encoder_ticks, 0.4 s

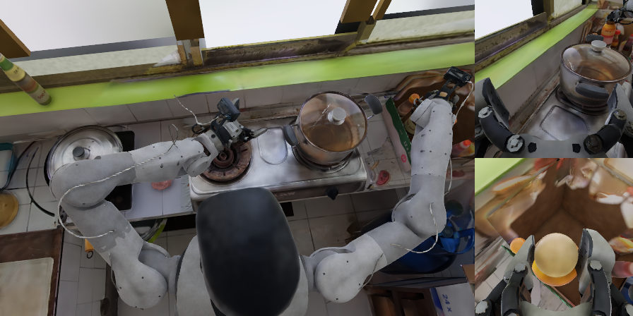R joints 15 -27 -12 -48 -5 26 38, 593 -736 288, 63 -61 -49, -67 -74 6, 48. L joints -44 -61 49 -118 -34 7 37, 475 -50 389, 60 -80 0, -80 -60 1, 125. Camera -8 -5 1207, 38 1 -93, -1 -100 -2
2220,1742,1914,1499,1987,2348,2478,48,1551,1353,2602,710,1658,2133,2465,125

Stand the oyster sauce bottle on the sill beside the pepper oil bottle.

2292,1629,2009,1561,1756,2428,2666,4,1551,1353,2602,710,1658,2133,2465,126
